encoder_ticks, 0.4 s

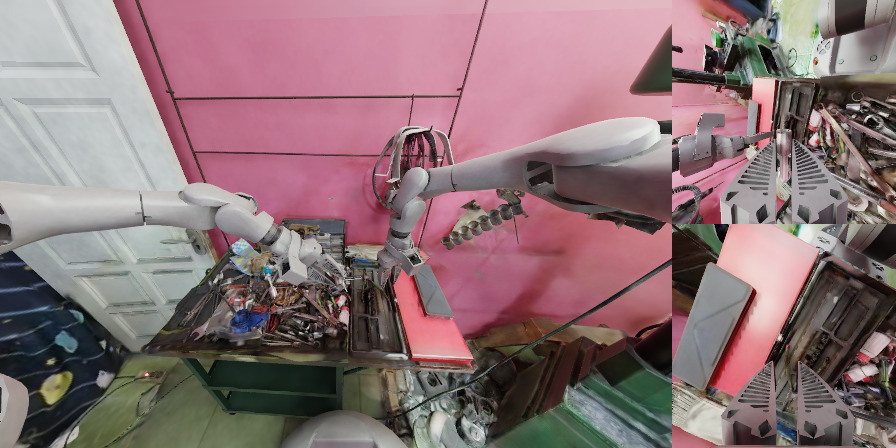R joints 56 -30 -126 -78 -40 58 29, 549 -166 98, 9 0 -100, -41 91 -4, 39. L joints -55 69 118 -117 14 -30 -29, 460 24 212, 15 -65 -74, -10 74 -67, 25. Base. Camera 46 24 649, 86 1 -50, 1 -100 0
2685,1705,613,1156,1597,2707,2381,39,1423,2828,3396,712,2211,1703,1722,25,0,0,2048

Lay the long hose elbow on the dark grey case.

2687,1700,611,1150,1593,2706,2369,40,1424,2828,3397,711,2211,1701,1723,12,0,0,2048
